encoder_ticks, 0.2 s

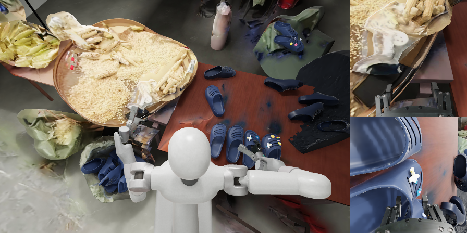R joints 20 101 -87 -110 19 6 -31, 313 -489 98, 77 -11 -62, 58 -27 77, 37. L joints 4 16 -21 -117 12 55 -51, 462 317 203, 78 -22 -58, -27 -96 0, 70. Camera -155 39 1390, 47 3 -88, 3 -100 -2
2276,3194,1063,795,2259,2117,1700,37,2090,2227,1804,721,2189,2678,1465,70

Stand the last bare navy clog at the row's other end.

2274,3194,1063,795,2257,2120,1702,38,2090,2227,1804,721,2189,2678,1465,70
